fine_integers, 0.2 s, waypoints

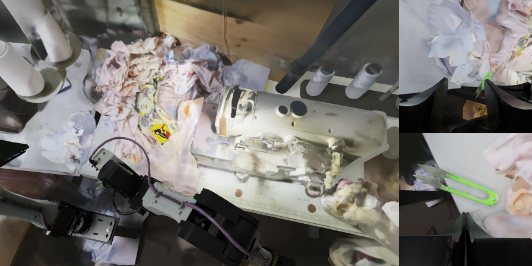R 155 191 29, 31 65 -69, 91 -42 1, 0. L 162 487 130, 83 -35 -43, 12 -65 75, 50. Camera 7 -95 867, 39 9 -91, 21 -98 0
15516,19061,2927,-21553,-13873,-9281,15,16202,48667,13010,21117,6351,10672,5036

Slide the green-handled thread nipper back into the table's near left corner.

15591,19718,3658,-21143,-13697,-9562,0,16259,48620,12974,21153,6299,10757,5050
